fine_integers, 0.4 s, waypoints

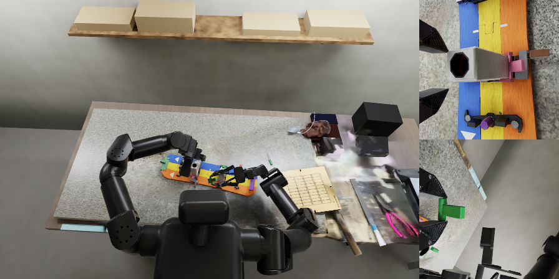R 349 -30 160, -18 97 -16, 87 24 44, 32. L 509 61 88, 31 -10 -94, 23 97 -3, 52. Camera -151 -37 1344, 53 2 -85, 5 -100 0
34920,-2974,15972,-8647,-17370,-13122,3236,50875,6105,8846,3184,27949,-977,5243

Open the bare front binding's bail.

34923,-2972,15993,-8660,-17352,-13117,0,50903,6003,7851,2776,28062,-620,5368
